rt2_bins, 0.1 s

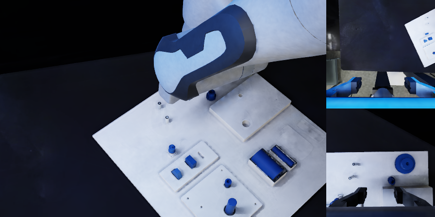R 603 -168 78, 1 -2 -100, 43 -90 2, 50. L 321 258 307, -4 0 -100, 0 -100 0, 78. Camera 128 27 750, 54 -13 -83, -23 -97 0

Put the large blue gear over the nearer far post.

0 135 122 128 128 128 128 92 128 128 128 128 128 128 0
